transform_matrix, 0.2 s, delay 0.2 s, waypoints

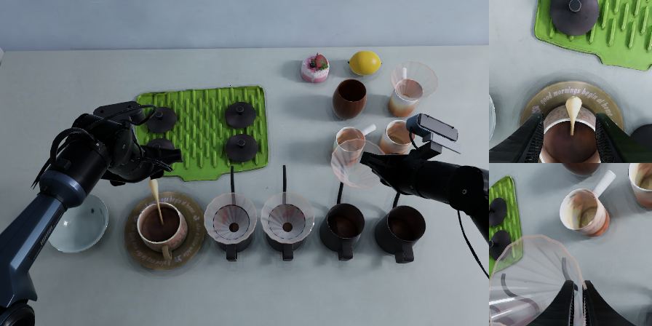R 338 -194 171, 52 32 -79, -13 -89 -44, 6. L 321 240 162, 23 5 -97, 23 -97 0, 41. Camera -1 6 862, 44 6 -90, 5 -100 -4
right matrix: 0.843 -0.125 0.523 0.338 -0.329 -0.890 0.317 -0.194 0.425 -0.439 -0.791 0.171; gripper: 0.006
left matrix: 0.947 0.229 0.225 0.321 0.223 -0.973 0.054 0.240 0.231 -0.001 -0.973 0.162; gripper: 0.041

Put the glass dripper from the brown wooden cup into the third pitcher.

right matrix: 0.824 -0.152 0.546 0.293 -0.365 -0.879 0.306 -0.188 0.433 -0.451 -0.780 0.173; gripper: 0.000
left matrix: 0.948 0.227 0.223 0.321 0.221 -0.974 0.050 0.239 0.229 0.002 -0.973 0.162; gripper: 0.040
